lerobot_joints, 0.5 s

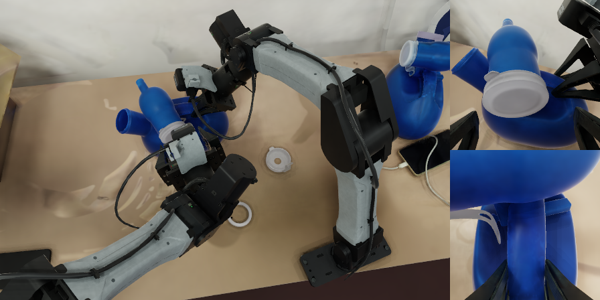R joints 13 118 95 -51 -40 -68, 415 -105 118, 7 67 -74, 100 -7 3, 31. L joints -66 111 72 -2 -63 -46, 319 -47 163, 95 5 -29, 9 -99 14, 83. Camera 3 1 803, 38 -17 -91, -36 -93 3
{"right_j1.pos": 12.6, "right_j2.pos": 118.0, "right_j3.pos": 95.1, "right_j4.pos": -50.8, "right_j5.pos": -40.0, "right_j6.pos": -67.7, "right_grip.pos": 31, "left_j1.pos": -66.3, "left_j2.pos": 110.6, "left_j3.pos": 71.8, "left_j4.pos": -2.5, "left_j5.pos": -63.2, "left_j6.pos": -46.4, "left_grip.pos": 85}

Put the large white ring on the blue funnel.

{"right_j1.pos": 12.4, "right_j2.pos": 118.3, "right_j3.pos": 95.3, "right_j4.pos": -51.8, "right_j5.pos": -39.1, "right_j6.pos": -67.1, "right_grip.pos": 0, "left_j1.pos": -69.4, "left_j2.pos": 115.2, "left_j3.pos": 89.3, "left_j4.pos": -43.6, "left_j5.pos": -51.2, "left_j6.pos": -75.1, "left_grip.pos": 86}
